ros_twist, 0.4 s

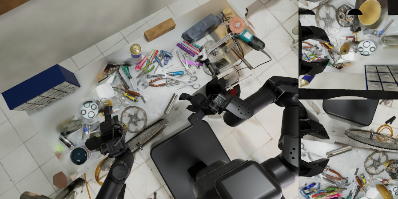R 361 -83 118, 23 25 -94, 93 23 29, 65. L 503 288 209, 51 -17 -84, 85 -7 53, 55. Camera 397 134 1110, 8 -5 -100, -49 -87 0

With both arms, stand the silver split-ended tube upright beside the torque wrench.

right_twist: {linear: {x: 0.039, y: 0.063, z: -0.054}, angular: {x: -0.36, y: 0.14, z: 0.43}}
right_gripper: {position: 0.058}
left_twist: {linear: {x: -0.047, y: -0.081, z: 0.000}, angular: {x: -0.07, y: -0.16, z: -0.08}}
left_gripper: {position: 0.058}
